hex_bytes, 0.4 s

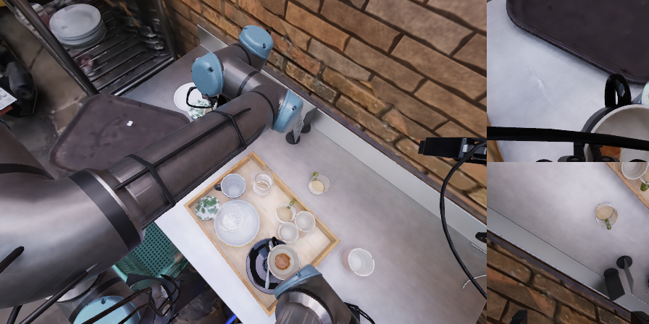R 351 343 170, 7 87 48, -99 1 13, 87. L -77 628 402, -35 93 -9, -23 1 97, 8. Camera 766, 0 92 40, 100 0 0

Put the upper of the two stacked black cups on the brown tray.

80080080080080080000AA85865647800800800FFD
